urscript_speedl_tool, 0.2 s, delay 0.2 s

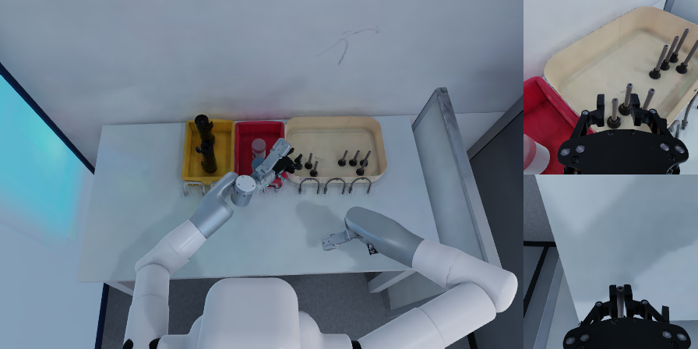R 354 1206 330, 35 94 6, -14 -1 99, 8. L 107 1117 606, 64 36 67, 72 0 -69, 29. Camera 1262, 0 90 43, 100 0 0

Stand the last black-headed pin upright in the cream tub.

speedl(in_tool([0.006, 0.092, -0.067, -0.24, 0.41, 0.48]), a=5) # right
rq_move(255) # right
speedl(in_tool([0.018, -0.001, -0.021, 0.00, 0.00, 0.00]), a=5) # left
rq_move(72) # left
